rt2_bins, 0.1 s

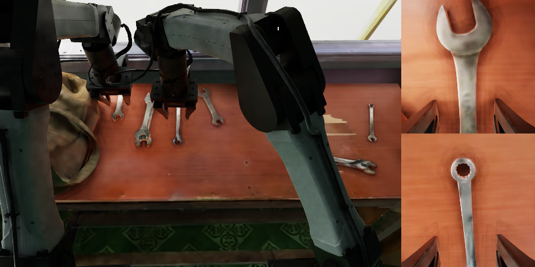R 376 43 30, 3 -1 -100, -5 -100 1, 48. L 439 198 14, 10 -1 -99, 2 -100 1, 47. Camera -84 11 554, 60 -4 -80, -4 -100 2

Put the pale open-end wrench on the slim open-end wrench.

0 128 128 128 128 128 128 130 128 128 128 128 128 128 131
